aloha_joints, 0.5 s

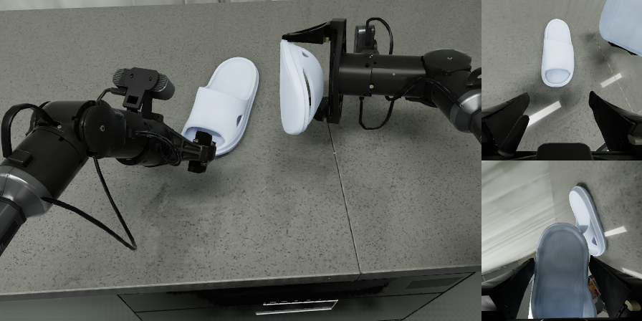R joints 1 114 -89 85 65 12, 473 -76 136, 36 90 -24, -49 -4 -87, 92. L joints -22 91 -74 -17 44 3, 372 98 91, 45 -38 -81, -40 -90 20, 99. Camera 9 24 636, 52 -3 -85, -5 -100 0
[-0.383, 1.591, -1.290, -0.296, 0.770, 0.056, 0.99, 0.012, 1.991, -1.552, 1.485, 1.128, 0.207, 0.92]

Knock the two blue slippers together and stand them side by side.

[-0.472, 1.592, -1.277, -0.097, 0.650, 0.035, 1.00, 0.004, 1.989, -1.554, 1.500, 1.148, 0.202, 0.75]
